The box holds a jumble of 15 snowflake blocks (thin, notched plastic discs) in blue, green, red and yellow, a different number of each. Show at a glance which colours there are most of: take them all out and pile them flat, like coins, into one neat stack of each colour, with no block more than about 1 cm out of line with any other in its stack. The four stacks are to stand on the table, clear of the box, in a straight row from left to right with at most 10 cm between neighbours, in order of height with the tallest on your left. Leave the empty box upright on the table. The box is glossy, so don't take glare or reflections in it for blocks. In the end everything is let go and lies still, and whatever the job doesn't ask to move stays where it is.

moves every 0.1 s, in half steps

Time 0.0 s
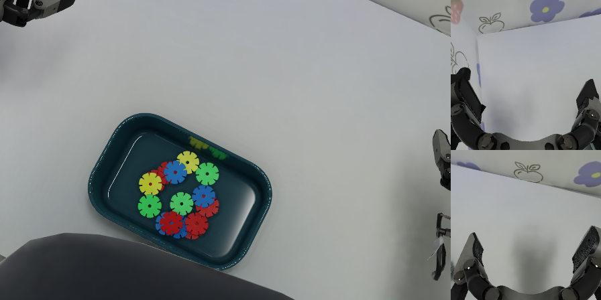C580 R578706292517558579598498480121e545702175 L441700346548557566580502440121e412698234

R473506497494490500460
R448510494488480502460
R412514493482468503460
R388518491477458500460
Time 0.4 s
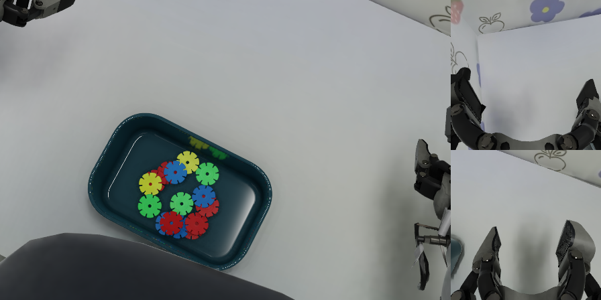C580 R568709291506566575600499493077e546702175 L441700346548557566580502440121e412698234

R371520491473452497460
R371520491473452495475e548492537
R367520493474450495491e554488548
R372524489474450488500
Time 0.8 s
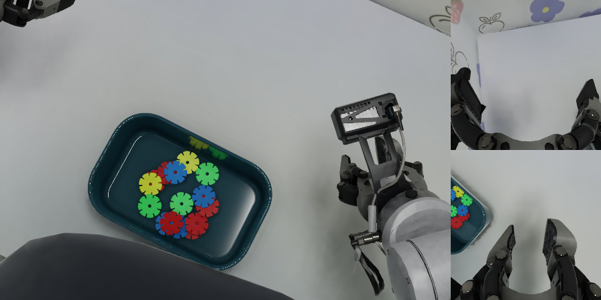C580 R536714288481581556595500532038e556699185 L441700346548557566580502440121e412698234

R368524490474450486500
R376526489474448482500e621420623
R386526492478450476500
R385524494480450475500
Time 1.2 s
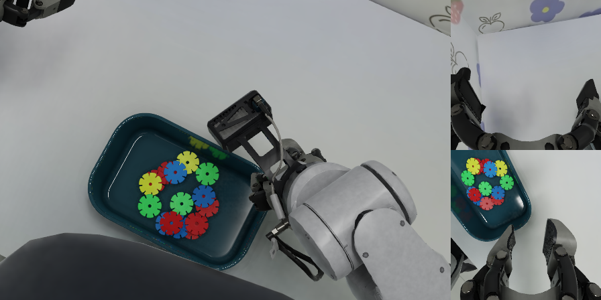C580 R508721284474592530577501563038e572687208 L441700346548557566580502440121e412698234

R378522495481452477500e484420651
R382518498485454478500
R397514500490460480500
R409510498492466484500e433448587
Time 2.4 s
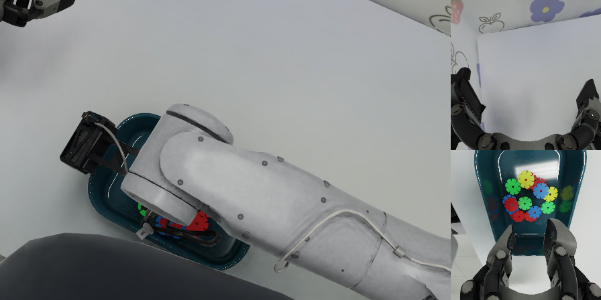C580 R478726282485598508547500588037e557668241 L441700346548557566580502440121e412698234

hold
R500510504499490498500
R501522508499480496500
R500526511498462494500e491466522
R500526511497448493500e488452530
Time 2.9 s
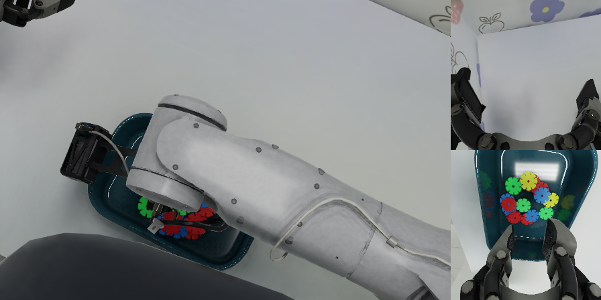C580 R477730283485599504532501595037e556666243 L441700346548557566580502440121e412698234

R506522517500440489500
R503522514500438489500
R500520511503438490500
R499520509503436490500e471456526
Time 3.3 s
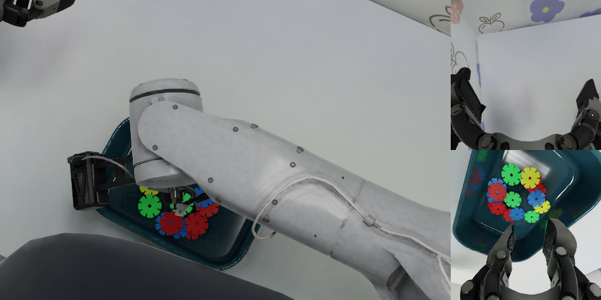C580 R478736285492600498480500598037e551659248 L441700346548557566580502440121e412698234

R499522509503436490500e469454525
R506520515507436489500
R502528512505440492500
R500536511503446492500
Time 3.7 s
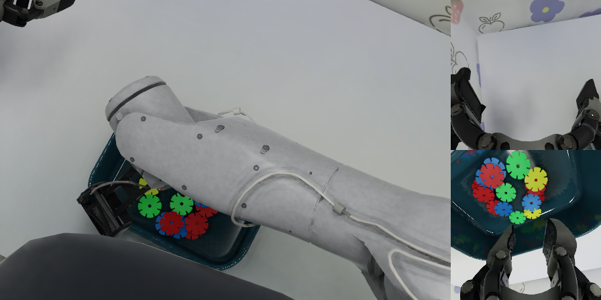C580 R478741287497600498439500580037e545654251 L441700346548557566580502440121e412698234

R502550510504470494500
R512562521505486492500
R503558501e466506500
R498540494e473498502
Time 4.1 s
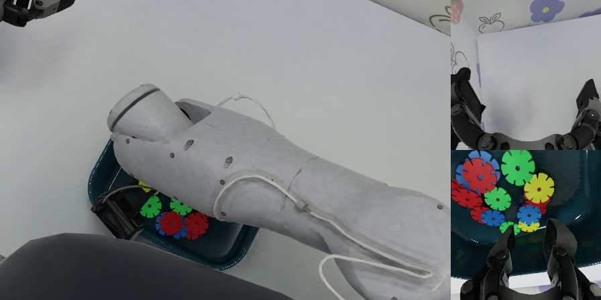C580 R479751289500600500432500574037e538651253 L441700346548557566580502440121e412698234

R500516500
R501504502
hold
hold
R497506499
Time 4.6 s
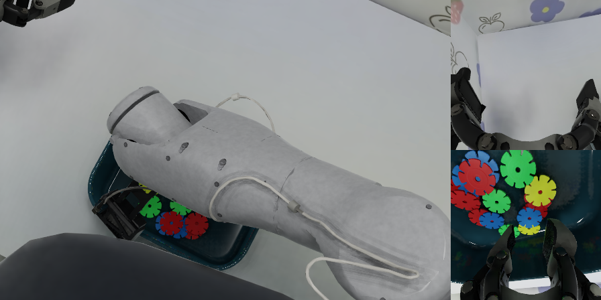C580 R479753289500600500432500573037e536651253 L441700346548557566580502440121e412698234

R497510499
R499514496
R497514497e486492503
R499512496e484488504
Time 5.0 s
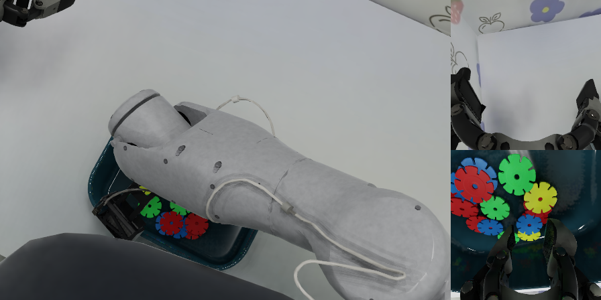C580 R478756289499600499432500573037e535651253 L441700346548557566580502440121e412698234

R503506501
R501504502
R498504501
R499506498
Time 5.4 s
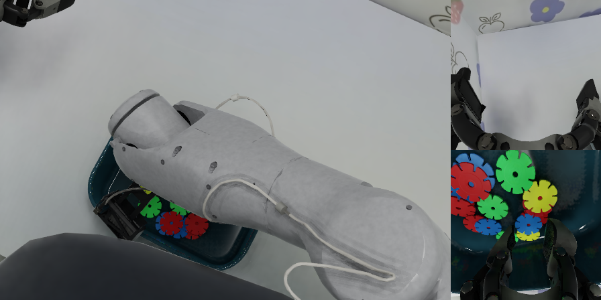C580 R479757289500600500432500573037e534650253 L441700346548557566580502440121e412698234

R499506496
R499502496e493490503
Re493488503
hold
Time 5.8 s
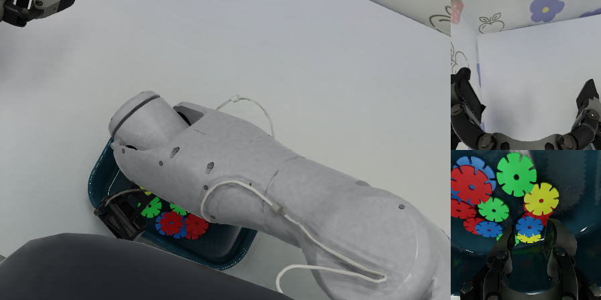C580 R479757289500600500432500573037e533649253 L441700346548557566580502440121e412698234

hold
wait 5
R500500500500500500494
R500500500500500500494
R500500500500500500488
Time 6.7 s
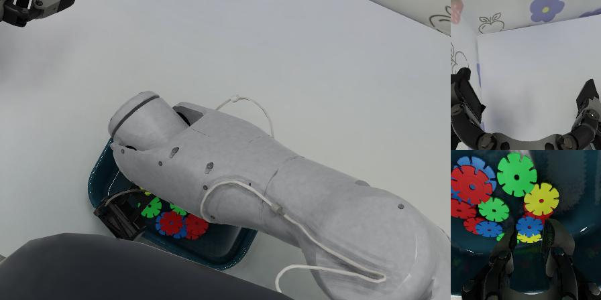C580 R479757289500600500432500573031e533649253 L441700346548557566580502440121e412698234

R500500500500500500488
R500500500500500500488
R500500500500500500494
R500500500500500500494
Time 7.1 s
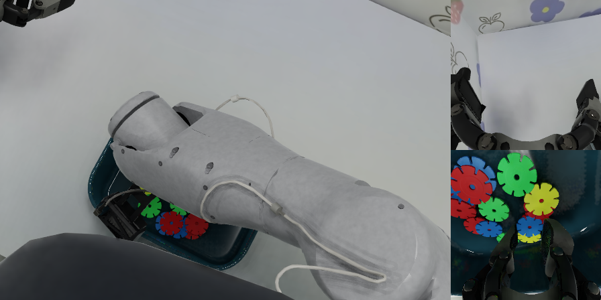C580 R479757289500600500432500573030e533648253 L441700346548557566580502440121e412698234

R500482500500500500494
R500464500500500500504
R502430506
R507406506
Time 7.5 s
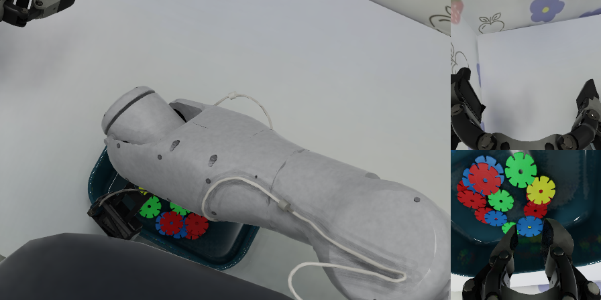C580 R478748288500600499432501573030e535643254 L441700346548557566580502440121e412698234

R504410509
R505428509
R506462504
R504486505
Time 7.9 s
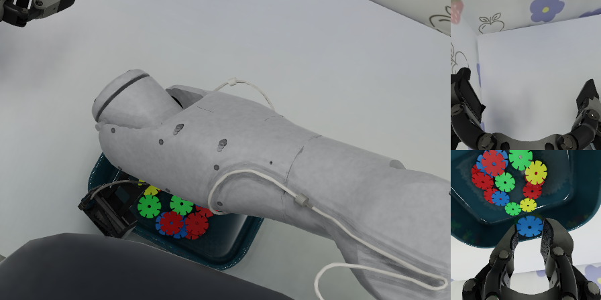C580 R478736289500600500432500573030e538634255 L441700346548557566580502440121e412698234

R503498503
R503500503
R503500503
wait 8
R515488505500502500500
R531476510
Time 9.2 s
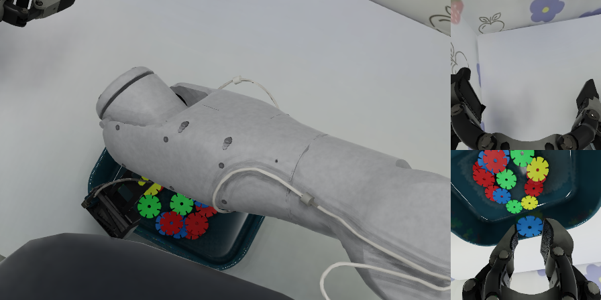C580 R480735289500600500432500573030e541633255 L441700346548557566580502440121e412698234

R572488526499510503500
R605508540498516505500
R630524545497524508500e573492485
R633532542495530508500e565494484
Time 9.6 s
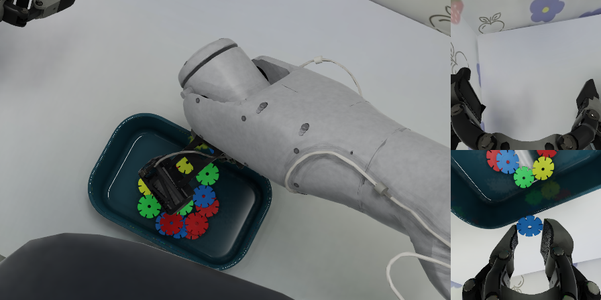C580 R496736295495600498439499579030e552632253 L441700346548557566580502440121e412698234

R630536545498526505500
R616544542498522505500
R582562525497514503500
R555574516499508503500e486536503
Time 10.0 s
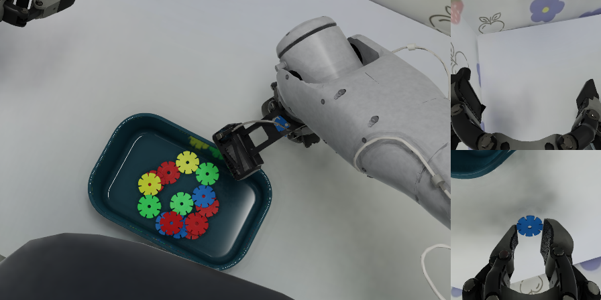C580 R520746304491600498452498588030e559638251 L441700346548557566580502440121e412698234

R522572502e471530507
R515564501
R499546498
R496536495
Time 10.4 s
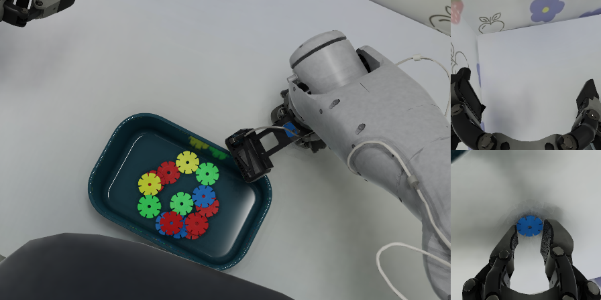C580 R523757305491600497453498588030e555644251 L441700346548557566580502440121e412698234

R493518498
R496506500e487498505
R496500500e489492504
hold
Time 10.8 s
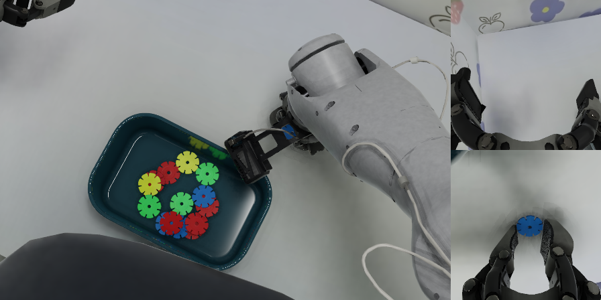C580 R523759304490599497453498588030e554644252 L441700346548557566580502440121e412698234

hold
R496500501
R496500501
hold
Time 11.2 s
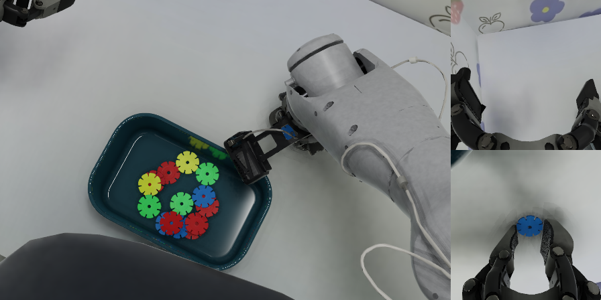C580 R523759304490600497453498588030e553644252 L441700346548557566580502440121e412698234

hold
hold
R498498501500500500514
R498498501500500500507
hold
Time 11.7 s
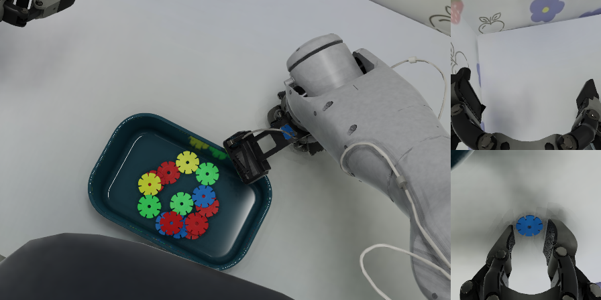C580 R523759304490599497453498588039e553644252 L441700346548557566580502440121e412698234

hold
hold
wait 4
R500476500
R499450498
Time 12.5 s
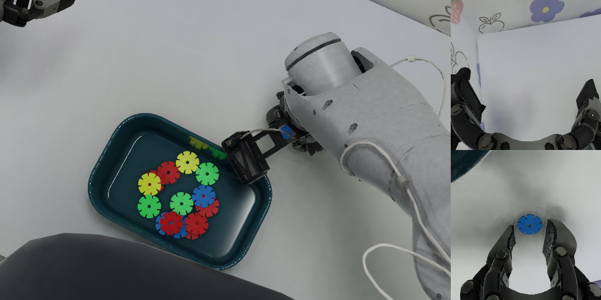C580 R522756304491600497452498588037e554641252 L441700346548557566580502440121e412698234

R488412492499492498500
R479386484497486497500
R439402463494478496500e472402506
R414430443493470494500e443418509
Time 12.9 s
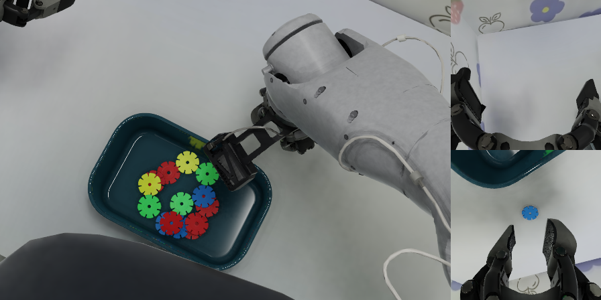C580 R516739300492599493446502584037e555626252 L441700346548557566580502440121e412698234

R394466422492464490500
R388484418492466490500
R400526427493472492500
R418560441496478495500
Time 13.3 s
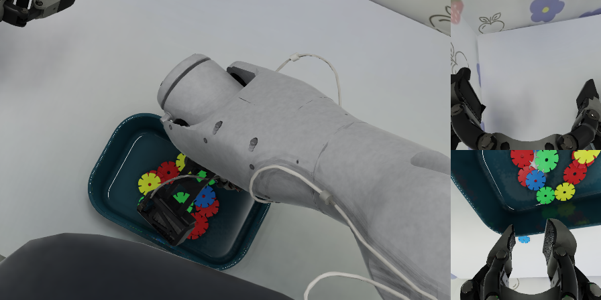C580 R495736285501599487429510569037e540621254 L441700346548557566580502440121e412698234

R454582462497488497500
R480584480
R495566493
R495548493
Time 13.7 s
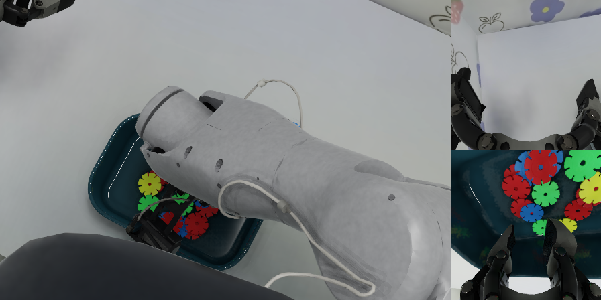C580 R490752280504599486425512565037e533633255 L441700346548557566580502440121e412698234

R497526497e504530499
R499510496e508516499
hold
hold
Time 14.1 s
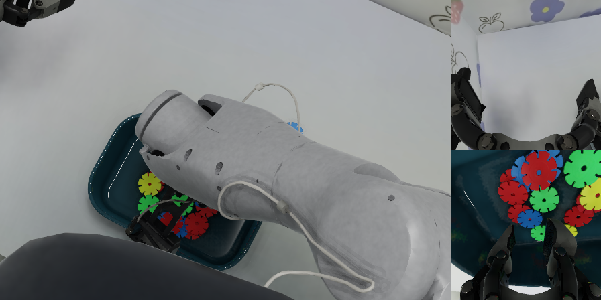C580 R489754280504599486425512565037e533636255 L441700346548557566580502440121e412698234

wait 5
R500506500
R500510500
R500512500
R500512500
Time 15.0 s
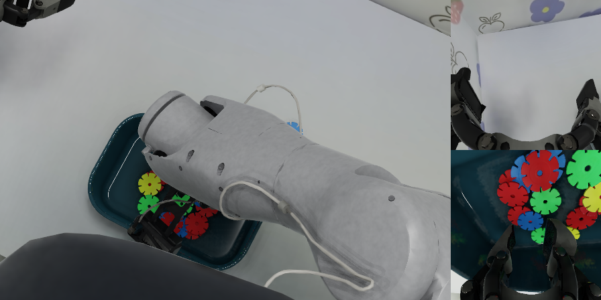C580 R490756280503599486425512565037e533638255 L441700346548557566580502440121e412698234

R497510499
R497510497
R497508499
R497506499
